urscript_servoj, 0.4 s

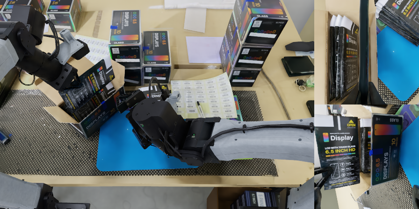R joints 70 92 58 3 26 98, 225 96 183, 68 57 -46, -28 -38 -88, 97. L joints 0 82 76 -65 22 33, 306 245 201, 30 -37 -88, -62 -78 12, 8. Camera -129 24 731, 57 0 -82, 2 -100 1
servoj([1.2291, 1.6067, 1.0098, 0.0539, 0.4601, 1.7168]) # right
rq_move(2) # right
servoj([-0.0056, 1.4304, 1.3248, -1.1387, 0.3814, 0.5726]) # left
rq_move(235) # left

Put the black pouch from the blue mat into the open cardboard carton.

servoj([1.2373, 1.5676, 0.9752, 0.0442, 0.4809, 1.7442]) # right
rq_move(0) # right
servoj([0.0063, 1.4604, 1.3557, -1.1640, 0.3770, 0.5896]) # left
rq_move(250) # left
